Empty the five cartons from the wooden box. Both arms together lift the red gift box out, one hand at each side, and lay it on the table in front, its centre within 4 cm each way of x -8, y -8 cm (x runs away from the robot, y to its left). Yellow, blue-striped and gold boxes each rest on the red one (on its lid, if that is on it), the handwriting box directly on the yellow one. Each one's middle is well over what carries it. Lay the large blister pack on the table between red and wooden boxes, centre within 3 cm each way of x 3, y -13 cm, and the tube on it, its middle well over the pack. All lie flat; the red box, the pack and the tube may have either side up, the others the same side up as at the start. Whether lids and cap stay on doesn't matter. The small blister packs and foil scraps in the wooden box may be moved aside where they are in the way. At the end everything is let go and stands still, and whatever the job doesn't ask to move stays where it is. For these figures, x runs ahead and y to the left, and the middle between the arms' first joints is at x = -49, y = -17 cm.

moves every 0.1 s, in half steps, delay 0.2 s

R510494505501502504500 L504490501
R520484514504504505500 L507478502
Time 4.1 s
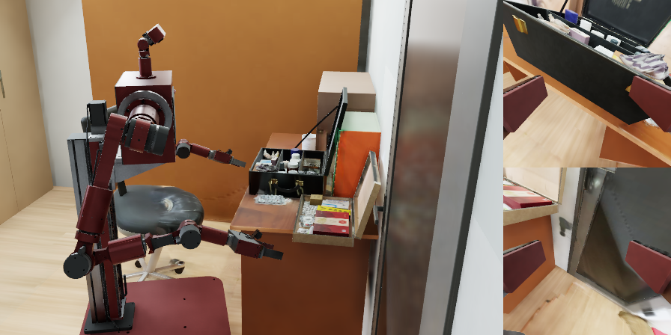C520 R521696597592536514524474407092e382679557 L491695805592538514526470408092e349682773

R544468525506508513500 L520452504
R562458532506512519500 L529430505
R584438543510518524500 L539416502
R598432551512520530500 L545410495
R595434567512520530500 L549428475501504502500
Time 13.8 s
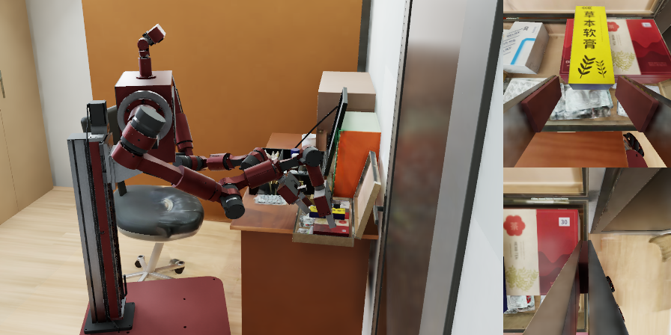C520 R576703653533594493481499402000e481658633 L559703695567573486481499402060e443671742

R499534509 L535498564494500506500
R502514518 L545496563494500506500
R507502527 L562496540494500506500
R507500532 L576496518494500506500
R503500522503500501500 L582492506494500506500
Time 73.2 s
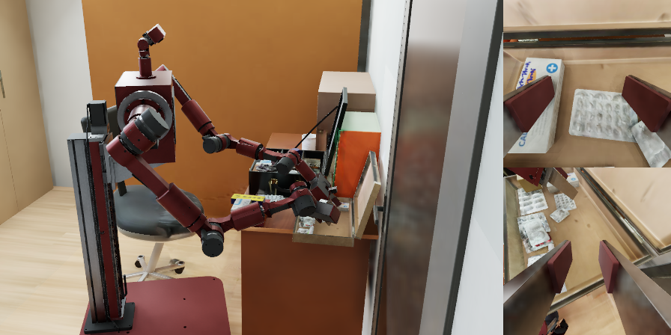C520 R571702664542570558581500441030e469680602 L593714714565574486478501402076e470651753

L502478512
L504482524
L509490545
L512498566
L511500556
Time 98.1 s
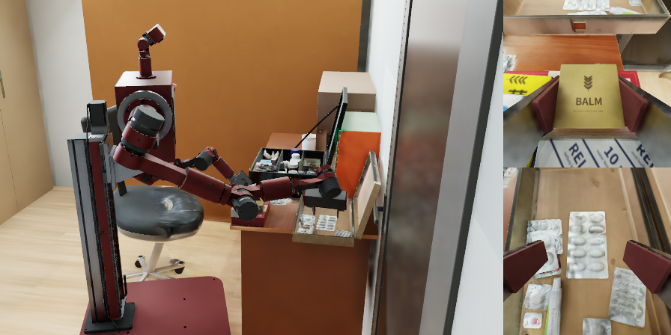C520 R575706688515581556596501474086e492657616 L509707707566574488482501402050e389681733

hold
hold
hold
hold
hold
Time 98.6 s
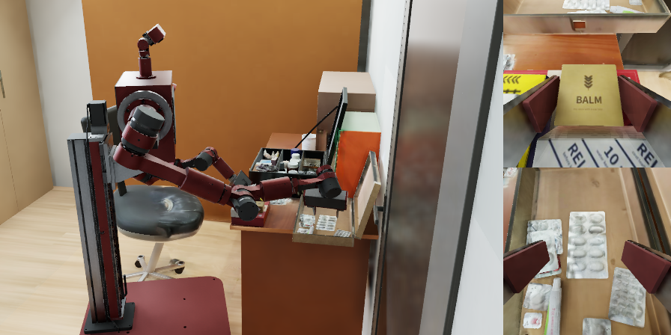C520 R575706688515581556596501474082e493656616 L509707707566574488482501402059e389681733

R503512503 L500488500
R504524505 L500478500
R504534507 L499456503
R506542506 L499436504
R504534505 L499440522501504502500
R501524504 L497450541501510504500e523488481
R501518502 L494456570500514506500e533494493
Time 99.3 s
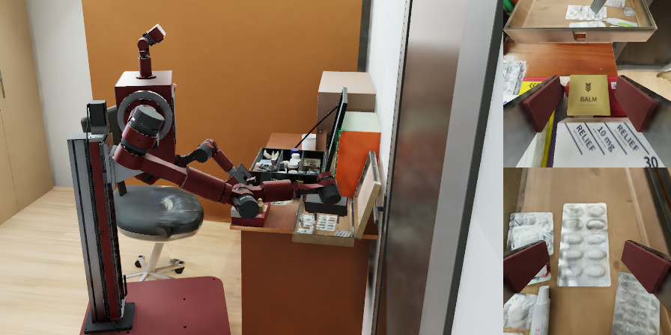C520 R576713689515581556596501474082e493656617 L508698708565575488481501402059e392679730

R500516500 L492456589500516506500
R500510500 L493452602502518506500
L493450608503520508500
L494456593500516506500
L497460577501514504500
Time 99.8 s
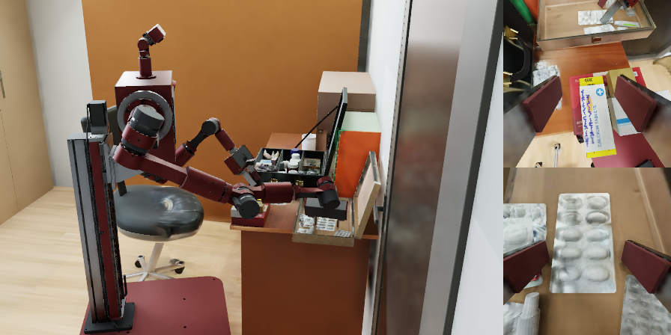C520 R576717690515581556596501474082e493655617 L506686730558579480466501406059e405679730

L498474551501510504500
L501482534501504502500
L501490515
L501496504
hold
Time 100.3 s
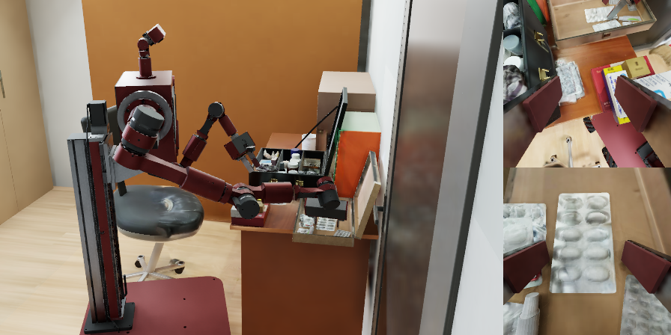C520 R576717690515581556596501474082e493655617 L505679745553582476458500409059e422678736

hold
hold
R499502498500500500480
R500504500500500500480
R500490500500500500491
R500476500500500500491
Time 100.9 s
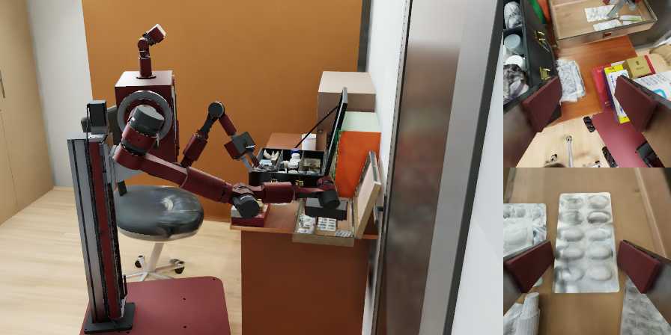C520 R576717690515581556596501474072e493655617 L505679745553581476458500409059e423678737

R500454500500500500491
R498434501
R486438503
R473452507
R448478516
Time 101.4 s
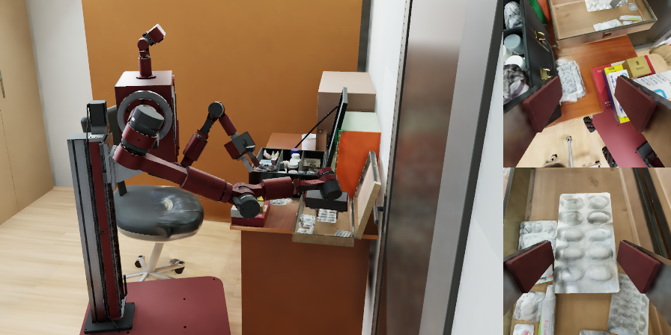C520 R576706690515581557596500473072e493656618 L505679745553581476458500409059e423678737

R430494524500496500490
R403508533498494501490
R388510538498494501490e419560528
R380514539e412558528
R382512538500496500490
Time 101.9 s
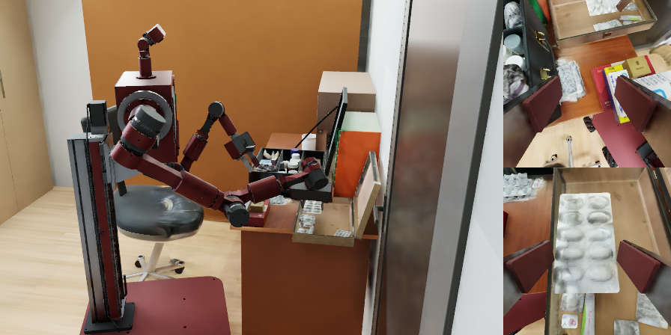C520 R559702696514581556597500476072e482665620 L505679745553581476458500409059e423678737

R403520531
R424526526500496500490
R453542516
R477554508
R490552501
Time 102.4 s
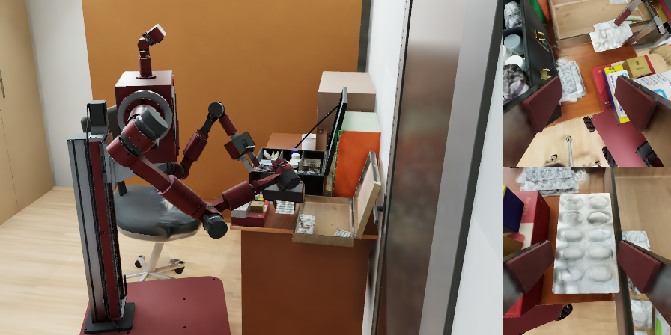C520 R535707704512581557598500479072e464676625 L505679745553581476458500409059e423678737

R496546499
R497534499
R498526501
R500512500
hold
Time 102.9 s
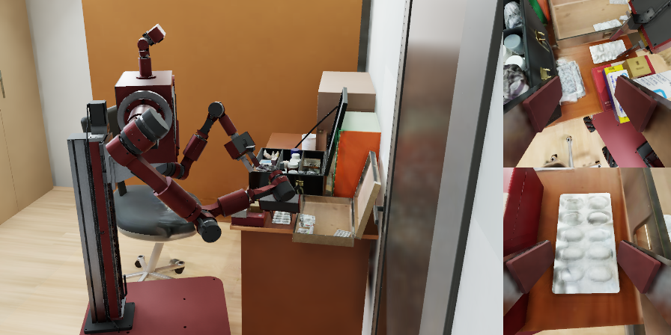C520 R532718705512582557598500479072e459679624 L505679745553581476458500409059e423678737

hold
hold
R500502500501500502514
R500502500500500500507
hold
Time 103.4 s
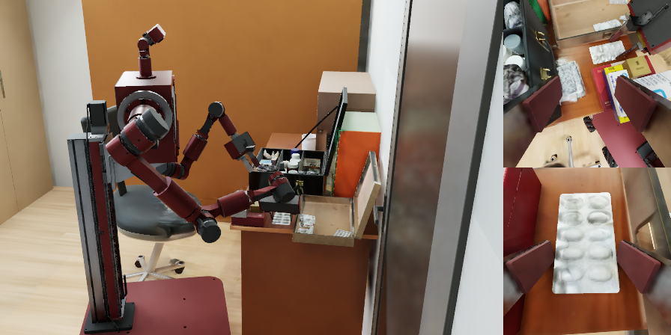C520 R532719705512581557598500479076e459679623 L505679745553581476458500409059e423678737

hold
hold
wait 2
R500486500
R500474500
R501452497
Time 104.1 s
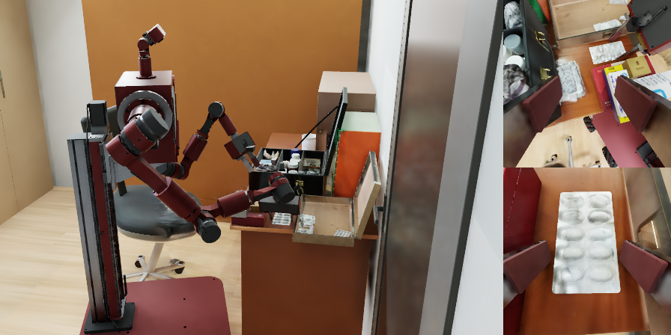C520 R532719705512581557598500480079e459679623 L505679745553581476458500409059e423678737

R503430497
R518436485494502502500
R531450473487502505500
R555462452477504506500
R574472432468508507500
